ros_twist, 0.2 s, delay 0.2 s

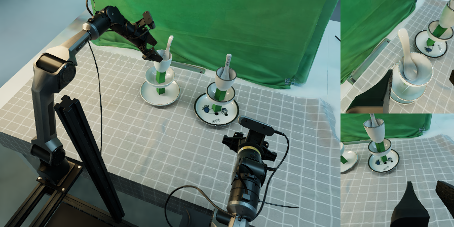R 232 -284 217, 81 4 -58, 1 -100 -5, 43. L 479 127 240, 39 -57 -72, -81 -58 2, 99. Camera -255 -230 875, 58 23 -78, 38 -92 0

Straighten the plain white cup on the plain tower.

right_twist: {linear: {x: 0.000, y: 0.000, z: 0.000}, angular: {x: 0.00, y: 0.00, z: 0.00}}
right_gripper: {position: 0.044}
left_twist: {linear: {x: 0.012, y: -0.021, z: -0.044}, angular: {x: 0.00, y: 0.00, z: 0.00}}
left_gripper: {position: 0.099}
